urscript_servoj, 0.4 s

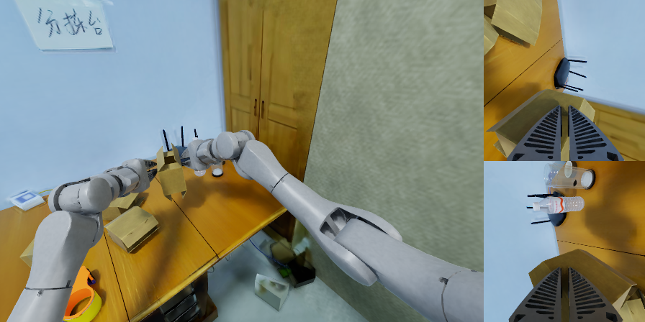R joints -4 1 -45 -76 130 9 -48, 705 253 261, 59 65 -49, -49 -20 -85, 11. L joints 54 22 -12 -124 -120 -10 54, 659 356 258, 92 0 -38, 38 15 91, 12. Base. Camera 48 24 652, 85 0 -52, 0 -100 -1
servoj([-0.0785, 0.0244, -0.7814, -1.3300, 2.2753, 0.1624, -0.8422]) # right
rq_move(231) # right
servoj([0.9399, 0.3805, -0.2045, -2.1697, -2.0863, -0.1788, 0.9393]) # left
rq_move(230) # left
set_base([0.000, 0.000, 0.0000])

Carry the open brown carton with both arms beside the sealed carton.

rq_move(229) # left
set_base([0.006, 0.013, 0.0370])
